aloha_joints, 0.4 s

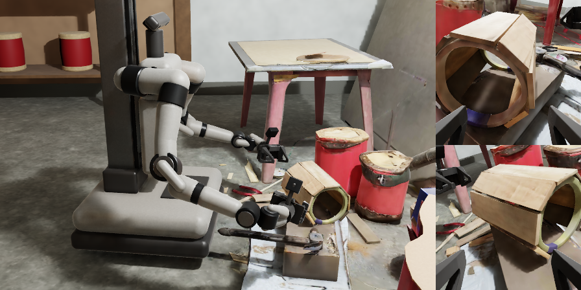R joints 2 30 5 -81 26 -2 -84, 517 -186 261, 27 96 -8, 93 -28 -23, 69. L joints 23 33 12 -101 29 -8 -66, 473 206 242, 55 -83 -8, -82 -55 13, 65. Torso joints 61. Base. Camera 450 -1590 957, -12 93 -34, 99 13 0
[0.405, 0.583, 0.208, -1.766, 0.498, -0.133, -1.147, 0.72, 0.040, 0.516, 0.084, -1.421, 0.452, -0.036, -1.466, 0.76, 0.061, 0.000, 0.000, 0.000]

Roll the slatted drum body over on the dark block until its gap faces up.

[0.405, 0.583, 0.208, -1.765, 0.498, -0.133, -1.149, 0.71, 0.040, 0.509, 0.084, -1.417, 0.452, -0.038, -1.468, 0.76, 0.047, 0.000, 0.000, 0.000]
